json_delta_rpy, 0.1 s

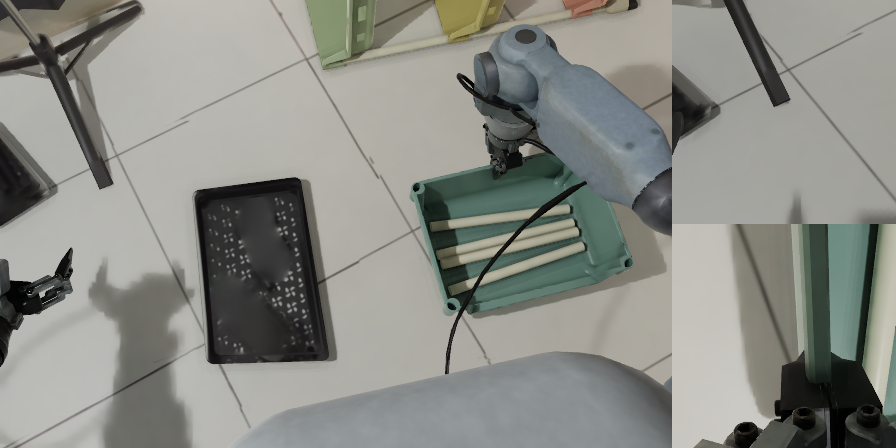R 446 -326 105, -19 -5 -98, -98 -3 19, 2. L 427 386 272, 80 -22 -55, -26 -96 0, 101. Camera 103 26 1204, 28 -6 -96, -21 -98 0

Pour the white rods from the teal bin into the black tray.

{"right": {"position": {"x": -0.9, "y": 0.6, "z": 5.3}, "rotation": {"roll": 0.0, "pitch": 0.2, "yaw": 0.0}, "grip": 0.00}}
